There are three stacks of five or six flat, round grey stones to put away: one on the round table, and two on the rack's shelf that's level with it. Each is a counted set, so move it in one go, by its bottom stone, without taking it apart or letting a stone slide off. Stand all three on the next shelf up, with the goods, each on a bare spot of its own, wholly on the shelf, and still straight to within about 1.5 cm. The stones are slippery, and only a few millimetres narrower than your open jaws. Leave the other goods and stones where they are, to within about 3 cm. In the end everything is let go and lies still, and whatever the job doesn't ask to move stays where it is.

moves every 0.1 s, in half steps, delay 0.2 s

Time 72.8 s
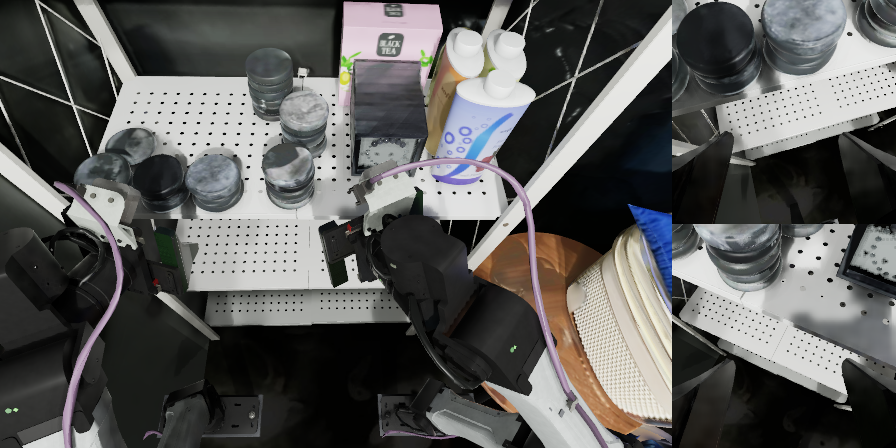C562 R511629317459539583590500544086 L444629314523538590597501475086

hold
hold
hold
hold
hold
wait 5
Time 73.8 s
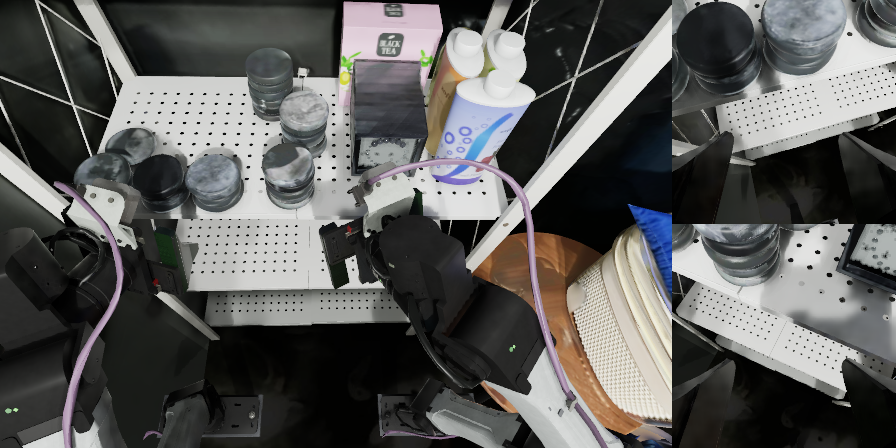C562 R512630317460540582590500544086 L444629314523538590597501475086

hold
R500496500
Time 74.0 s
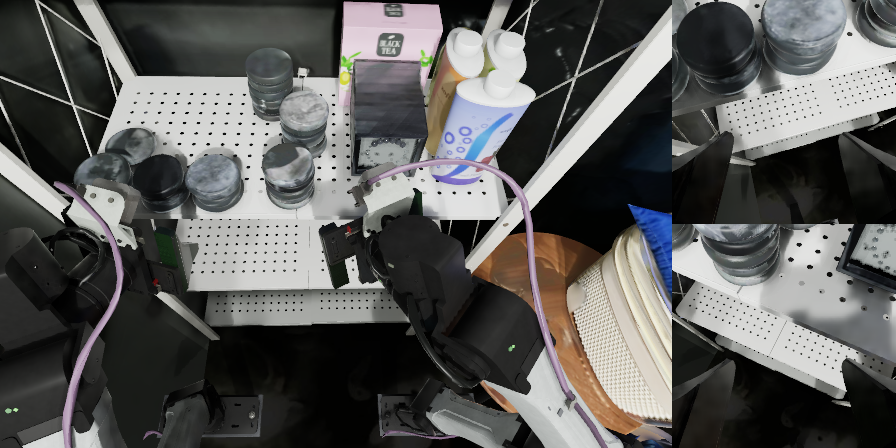C562 R512630317460540582590500544086 L444629314523538590597501475086

done
